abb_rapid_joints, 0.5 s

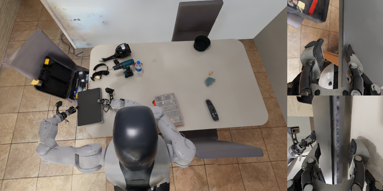R joints -21 -109 -15 -42 57 10 3, 430 325 38, 32 79 -52, 6 -57 -82, 60. L joints 61 -18 -30 -49 -37 -44 -35, 385 559 8, 63 -45 -63, 9 -76 64, 41. Camera 55 -39 1241, 32 -1 -95, -5 -100 -1
T_ROB_R: MoveAbsJ [-20.6,-109.0,-14.5,-41.6,57.5,9.6,2.7], vmax, fine, tool0;
T_ROB_R: g_MoveTo 60.3;
T_ROB_L: MoveAbsJ [60.7,-17.6,-29.8,-49.0,-37.0,-44.3,-35.1], vmax, fine, tool0;
T_ROB_L: g_MoveTo 41.3;

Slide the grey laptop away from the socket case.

T_ROB_R: MoveAbsJ [-23.1,-113.2,-11.5,-35.2,53.2,9.8,5.0], vmax, fine, tool0;
T_ROB_R: g_MoveTo 60.1;
T_ROB_L: MoveAbsJ [62.7,-15.5,-33.2,-54.5,-35.7,-40.6,-34.8], vmax, fine, tool0;
T_ROB_L: g_MoveTo 67.4;
